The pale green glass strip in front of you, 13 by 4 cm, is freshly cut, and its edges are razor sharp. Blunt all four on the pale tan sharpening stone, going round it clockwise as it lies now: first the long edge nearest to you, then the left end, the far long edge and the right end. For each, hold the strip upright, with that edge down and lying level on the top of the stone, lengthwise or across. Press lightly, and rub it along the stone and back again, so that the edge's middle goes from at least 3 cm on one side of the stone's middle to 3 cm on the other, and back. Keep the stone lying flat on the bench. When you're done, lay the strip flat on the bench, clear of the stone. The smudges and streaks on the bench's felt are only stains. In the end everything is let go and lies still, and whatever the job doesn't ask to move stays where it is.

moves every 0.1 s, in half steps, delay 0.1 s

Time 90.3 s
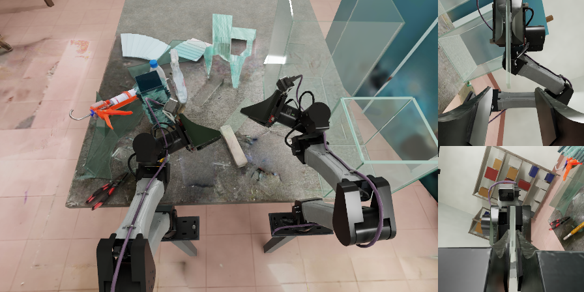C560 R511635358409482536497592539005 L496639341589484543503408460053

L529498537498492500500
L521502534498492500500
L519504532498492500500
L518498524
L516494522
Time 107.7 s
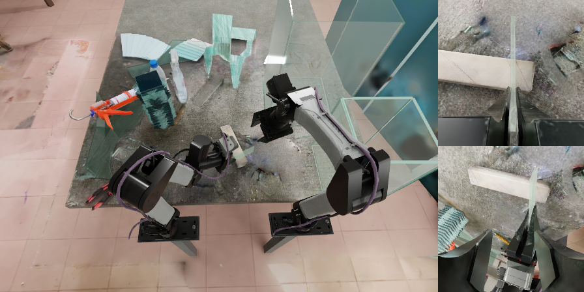C560 R527676364482594528537532413053 L509706354581539544547500412005

R487530507482498496500 L504434520507502507496
R485536509478498494500 L506446525507504509496
R483530504482496496500 L504458520507504511496
R486516499486496499500 L500466516507504511496
R488508497492498499500 L502468520511506511496
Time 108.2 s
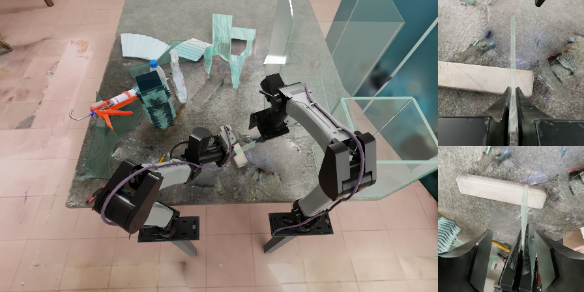C560 R526683366486597517539521410053 L510696355581540543546504411005

R490506495494498499500 L505466527515506512496
R490506495 L507466531517508512496
R490508495 L507466533519508512496
R490508497496498502500 L507470533519508514496
R490508497 L505478529515506512496
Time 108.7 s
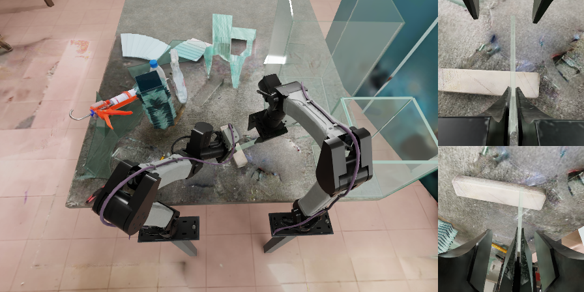C560 R526685366487598515539519410053 L510694358580543542542511410005

R492506497 L504484522509504509496
R492504497 L502488518505502507496
R492502497 L502488516
R492502497 L504484517
R492502497 L504482519
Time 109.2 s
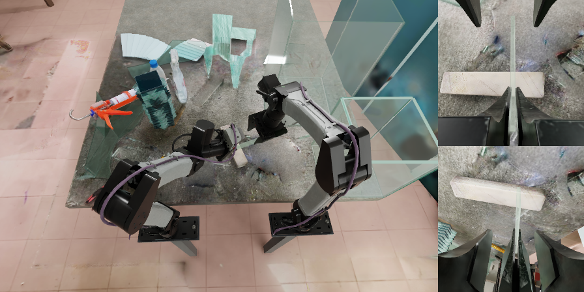C560 R525686366487598514539518410053 L510693359579545542538517409005

R492502497 L504482519
R492502497 L506480519
R492502497 L506480519
R492502497 L506480519
R494502497 L504482517
L504482517
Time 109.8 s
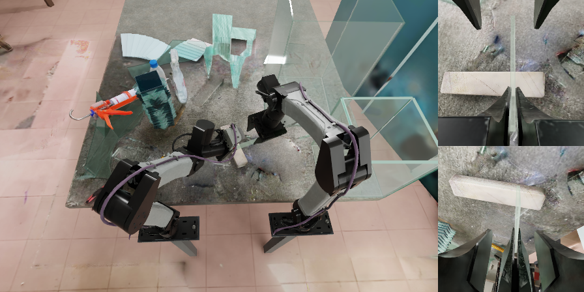C560 R525686366486598513540518410053 L510693359579545542538517409005

L505484515
L503490512
L503490510
L503490510
L503488510
L503488510
L503488510
L503488510
L503488510
L503490510
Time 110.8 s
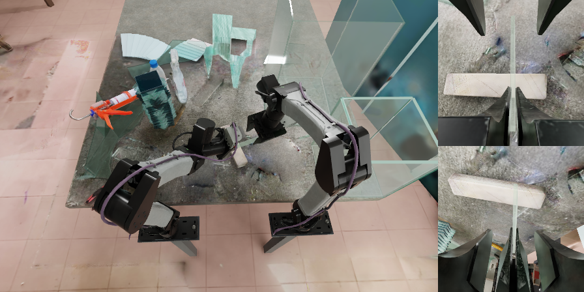C560 R524686366486598513540518410053 L510692360579545542538518409005

L501496506
hold
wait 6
R500504500
R498508500502500498500
R496522504
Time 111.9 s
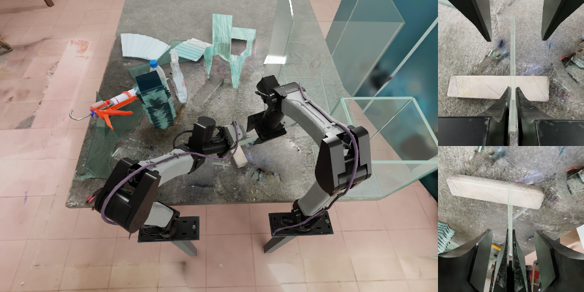C560 R525686365486598512540517410053 L511691361579544543538519410005

R493530507
R495524510
R497522514
R496520516
R496522516
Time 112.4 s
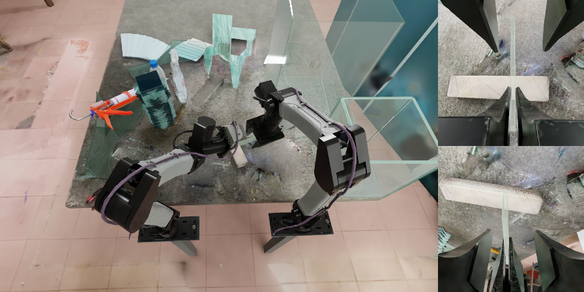C560 R524691365486598512540516410053 L511691361579544543538519410005

R497522514
R497514512
R499512512
R499514512
R499516510
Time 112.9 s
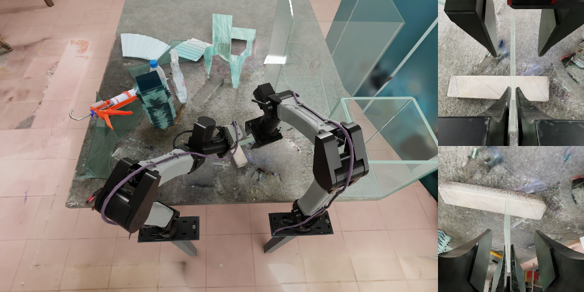C560 R523694366486598512540517410053 L511691361579544543538519410005

R501512508
R501506508
R501498506504500498486
R501496506502500496486
R504496504502500496460
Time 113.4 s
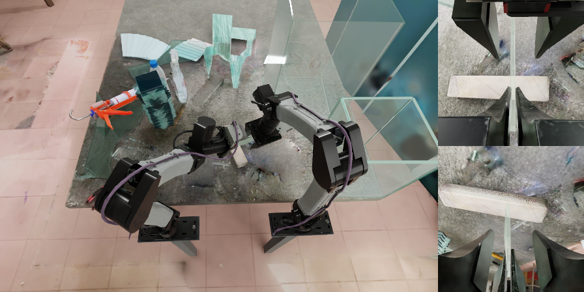C560 R523696366486598512540517410044 L511691361579544543538519410005

R504496504502500498460
R503496506502502498473
R504496502
R506496503
R506496503
R506496503
R506496503
R506496501
R504496500
R504496500
R504496500
R504496500
R504496500
R504496500
R504496500
R504496500
R504496500
R504498500
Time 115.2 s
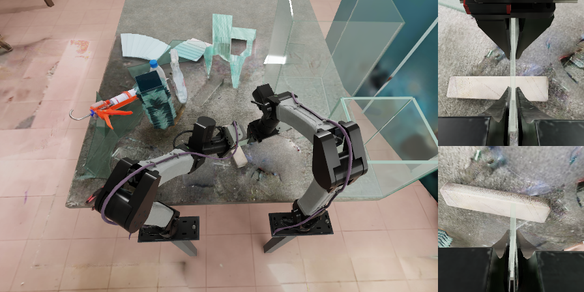C560 R522696367485598514539518410005 L511691361579544542538519409005

hold
hold
L498502498500500500514
L498500498500500500512
L498502498500500500509
R498498504
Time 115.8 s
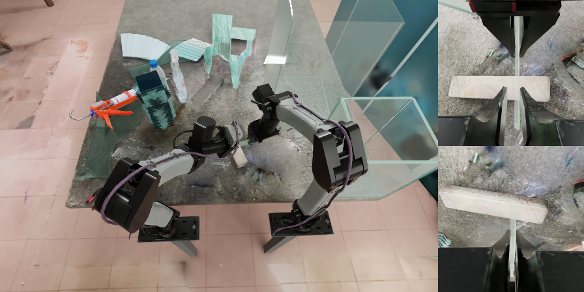C560 R523696366487598513539517410005 L511691361579544543538520410016

R496496504
R496498504
R496498504 L500500496500502500514
R496498504 L500500496500502498514
R496498504 L500500496500502498509
R496496504 L500500496
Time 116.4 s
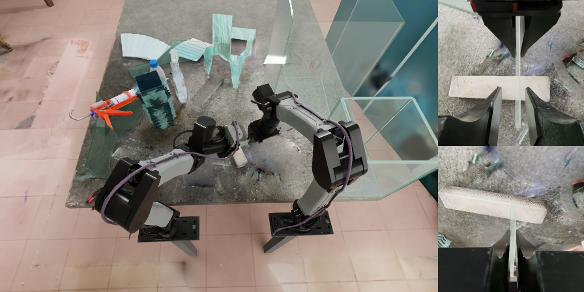C560 R523696366488598513539517410005 L511691361579544543538520410029

R496498504 L503502494
R496496504 L503504492
R496496504 L487496485498502500525
R496496504 L470488477498502500524
R492488501501498508496 L447478463496502500514
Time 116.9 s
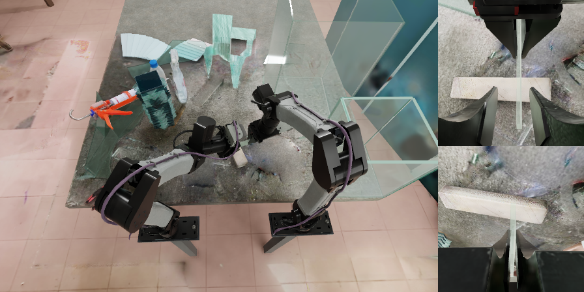C560 R523696366488598513539517410005 L511690362579543544539520410046

R490478497499498514496 L431474449496504502500
R490476497499498514496 L439492442490508503500
R483452486493498527496 L452512437485510505500
R482430478488498539496 L458524438481510504500
R479412472485496549496 L471514447485508492500
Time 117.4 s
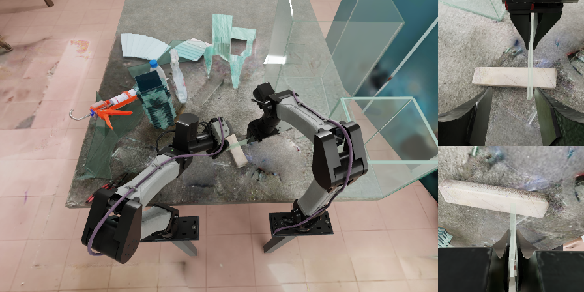C560 R522694366484598511539517410005 L501680360578538549542525413053

R473402465487494555496 L488500459490508481500
R468404457486494559496 L501484466493510465500
R467408452484492561496 L509464475499508454500
R466416454482492563496 L510438479505512446500
R466418456484494565496 L512418477512516443500
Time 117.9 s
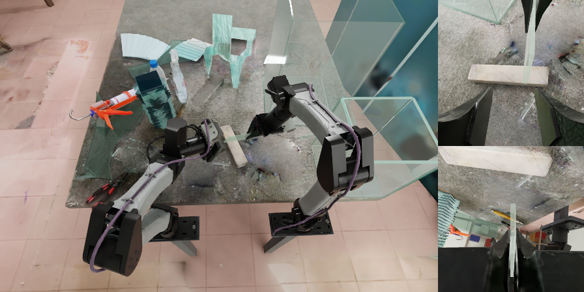C560 R519680362456590501533517407005 L497677357583528548545516412053

R466422458484494565496 L511412471513522447500
R466428456484494565496 L508414463515526451500
R469438451482494565496 L505420454514530459500
R471448449481494566496 L501430448513532465500
R475452451482496565496 L500444444511534475500
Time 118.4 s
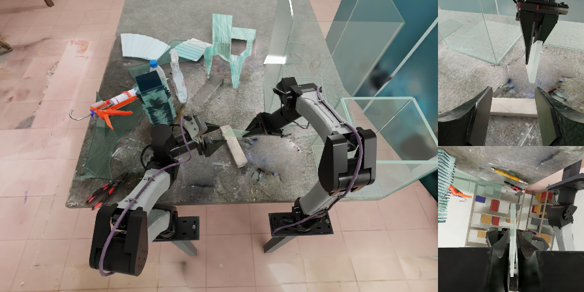C560 R515671358433574493529518406005 L497663356590499544544512411053

R478454460486498561496 L498456443508532483500
R481454470493498554496 L497468447507528491500
R486458481498500544496 L501482452502524496500
R489460487502500538496 L504494458500520500500
R493466489503500532496 L505500466496516502500
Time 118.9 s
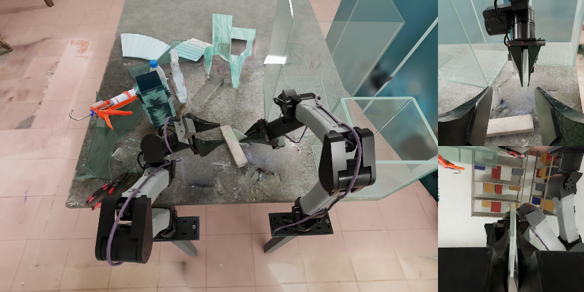C560 R511668351416552484526512404005 L497651348595484526529518406053

R495470491503502528496 L503504474494514503500
R497474492503502526496 L502506480492510503500
R499476494504502522496 L507506489492506503500
R499476494504502520496 L511506495492504501500
R498476496506502519496 L512504497492502501500
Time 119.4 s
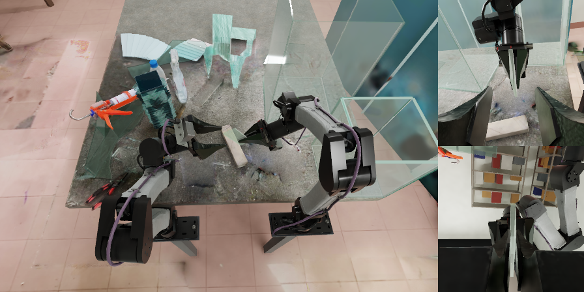C560 R510667350413546483525512404005 L497650345597484519522520405053

R500478496504502517496 L510504499492502501500
R501478494504502517496 L506502503492500501500
R501478494504502517496 L502502504492498499500
R501478494502502516496 L502502504492498499500
R501478494502502516496 L502502502492498499500
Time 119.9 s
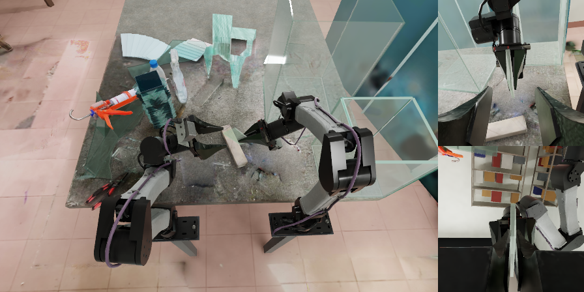C560 R510666350412545484525513404005 L498650344597485518521520404053

R501478494504502517496 L502502502492498499500
R501478494504502517496 L502502502492498499500
R501478494504502517496 L502502502492498499500
R501478494502502516496 L502502502492498499500
R501478494502502516496 L502502502494498499500
R501480494503502514496 L501504506
R500484496503502512496 L499502506
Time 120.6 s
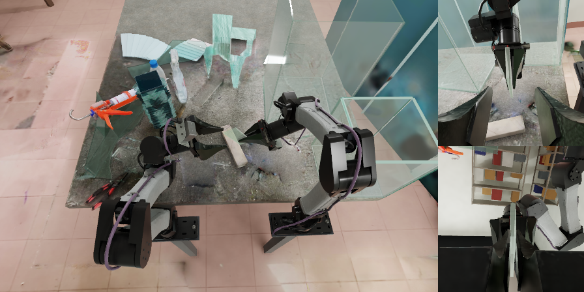C560 R510666350412544484524514404005 L499650344597485518521518404053

R500484496503500512496 L499502506
R500484496503500512496 L500500504
R500484496503500512496 L500500504
R500486498501502510496 L500500504
R500486498501502510496 L500500504
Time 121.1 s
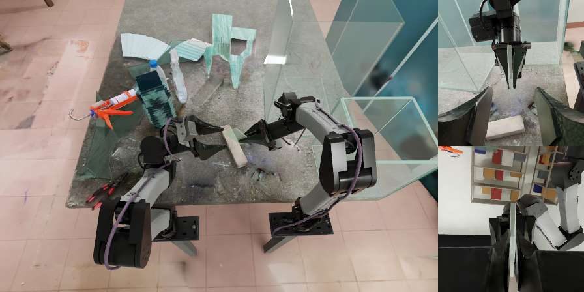C560 R510665350411544484525515404005 L499650344597485518521518404053

R500486498501502510496 L500500504
R500486498501502510496
R500486498501502510496
R500486498501502510496
R500486498501502510496
R500490498499500508496
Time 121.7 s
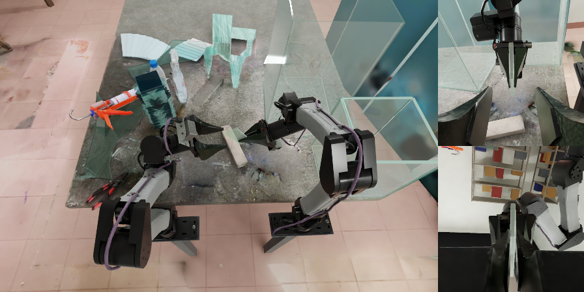C560 R510665350411542485524516404005 L498650344597485519521517404053

R500494500
hold
hold
hold
hold
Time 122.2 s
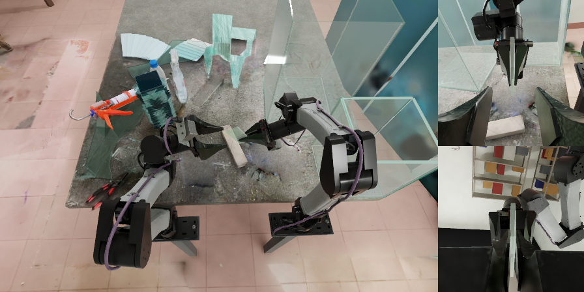C560 R510664350409540485523516404005 L498650344597485519522517404053

L508502503
L514506505500502498500
L527504509
L533504513
L527500513
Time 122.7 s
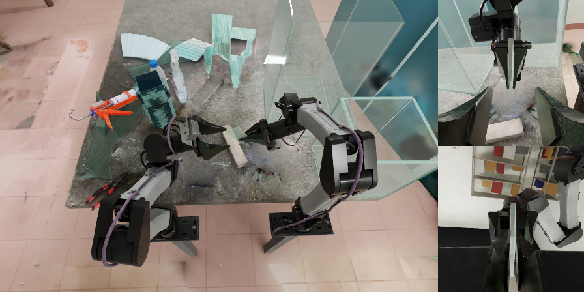C560 R510663350409539485523517404005 L502651344597485517520517403053

L523504516
L519506516498494500500
L521506514
L519504514
L511506513
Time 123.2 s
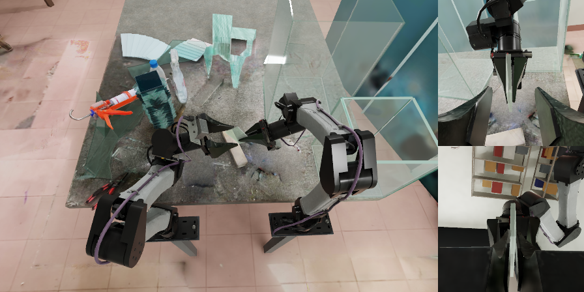C560 R510664350409539485523517404005 L507649345597483517520518404053

L511506511
L513508511
L513506507
L507506509
L501506506
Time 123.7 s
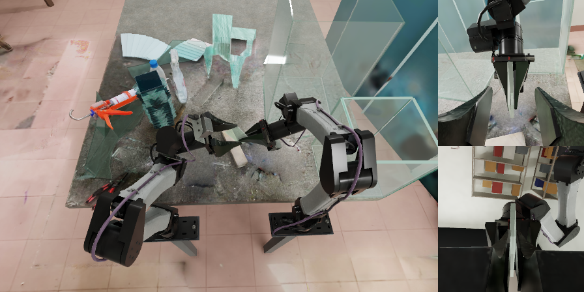C560 R510664350409539484523516404005 L509649346597484519521518404053

L498506504498500502487
L496506504498500500487
L496504502498500500460
L496504502500502500460
L498504500500502500473
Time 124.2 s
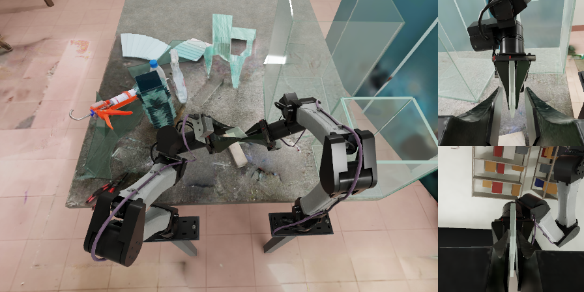C560 R510664350409539484523516404005 L509650347597484519522517404028

L498504500
L498504498
L498504500
L498504498
L498504498
L498504498
L498504498
L498504498
L498504498
L498504498
L498504496
L498504496
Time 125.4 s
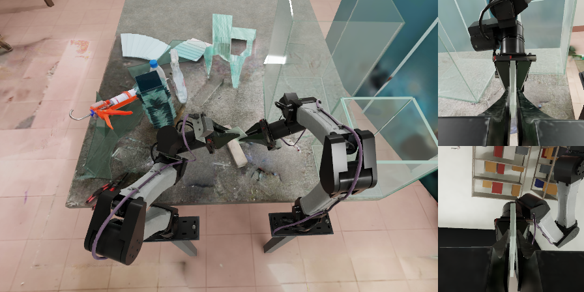C560 R510664350409539485523516404005 L509650347597483519522517404005

L498504498
L498504498
L498504498
L498504498
L498504498
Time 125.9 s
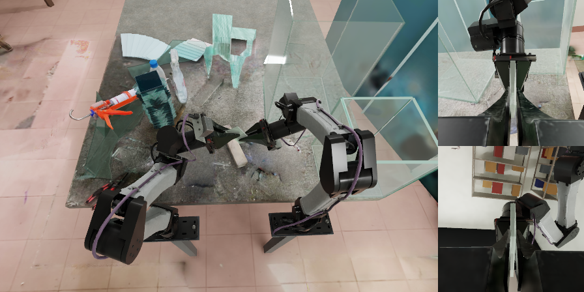C560 R510664350409539485523516404005 L509650347597483519522517404005

L498504498
L498504498
L498504498
L498504498
L498504498
L498504498
R500500498500500500514 L498504498
R500500498500500500512 L500504498
R500500498502500500509
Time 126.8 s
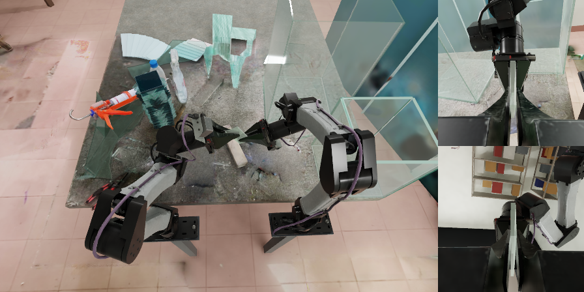C560 R510663350409539485523516404011 L509650347597484518521518404005

hold
R500506498
R502506498
R502506498500500496514
R502506498502500496514
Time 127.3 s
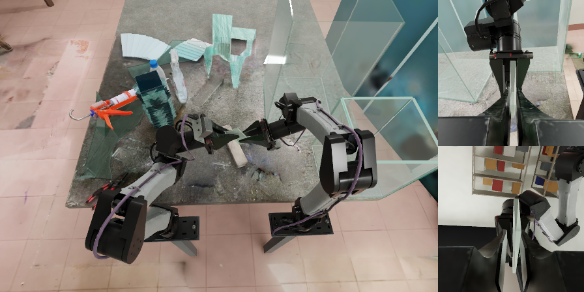C560 R510663350409538485523516404016 L509650346597484517519518404005

R502506498502500496509
R502506498 L500500504
R502506498
R502506498
R522498502500500496524
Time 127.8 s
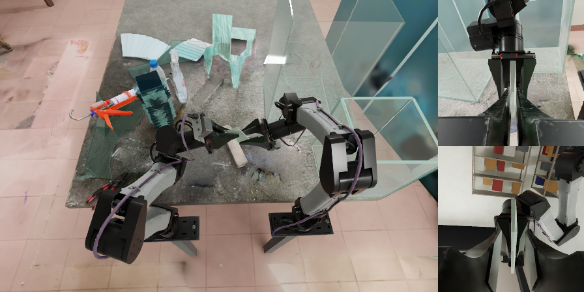C560 R510663350409538485523516404029 L509650347597484518521518404005

R544488504500500496524
R565478508500500496515 L502510504496498504496
R574478503 L503516508493496507496
R554482481503496490500 L508534521488492517496
R534486463509494487500 L513542531484490523496
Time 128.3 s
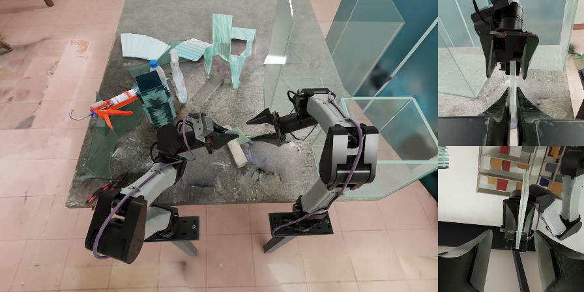C560 R520658354408537490519520404053 L509653348597487521523514404005

R521480450520494482500 L516544544481486530496
R521470446530498479500 L519540554483484534496
R525468446535500475500 L518550560478482538496
R525472450533502475500 L516566560474482540496
R519492466518502480500 L510548539481488528496
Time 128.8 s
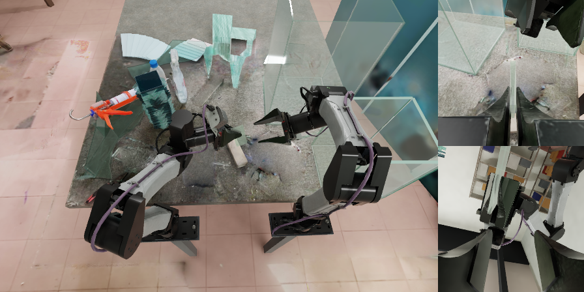C560 R524651347411546497521535409053 L512663356595509530530504405005

R521492470520502478500 L507538531488492523496
R523488470522502478500 L510526525492496517496
R519490474520502480500 L512508523499498510496
R516492477518502484500 L513504515
R512500483511500487500 L511500511508504499496
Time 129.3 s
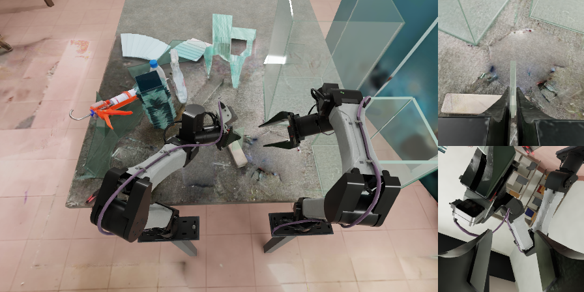C560 R526647342415553507522546414053 L512675361589528536538497408005

R513504489509500487500 L513504507508506497496
R511502491507500489500 L514504505509508495496
R511502491507500489500 L514498503511508495496
R509502493507500491500 L514496503513508493496
R509504493505500490500 L514494503513508493496
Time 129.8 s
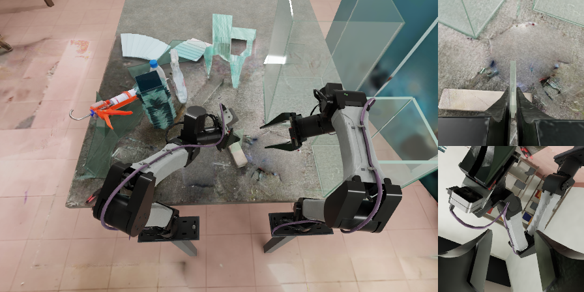C560 R527646341417555509523549416053 L512679362588530536539496408005

R509504495505500490500 L514498503513508493496
R508504497505500492500 L514498503511508493496
R508504497505500492500 L514494503511508493496
R508504497505500492500 L514488503511508493496
R506504497505500492500 L514482501513508493496
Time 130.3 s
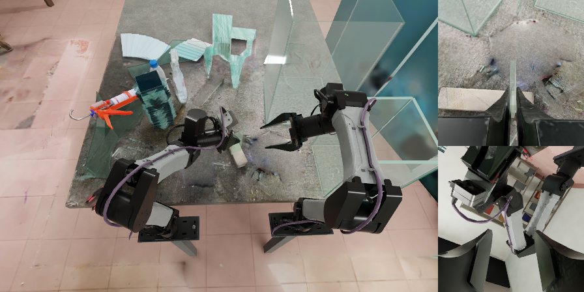C560 R527646341417555509523549416053 L512682362588530536539496408005

R506504497505500492500 L512482501511508493496
R506504497505500492500 L512482501511508495496
R506504497505500492500 L512482501511508495496
R506504497505500492500 L512482501511508495496
R506504497505500492500 L512482501511508495496
